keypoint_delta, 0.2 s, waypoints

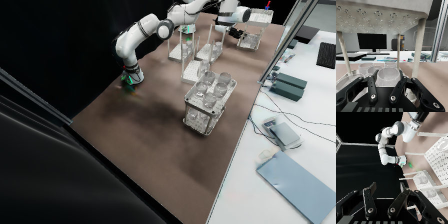R 335 446 1246, -31 25 92, 4 97 -25, 79. L 761 762 1462, 76 11 -64, -64 0 -77, 69. Camera 861, -6 82 57, 100 7 0

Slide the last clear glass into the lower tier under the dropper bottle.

R500500500499496501500504500 L501516497522500528478500475
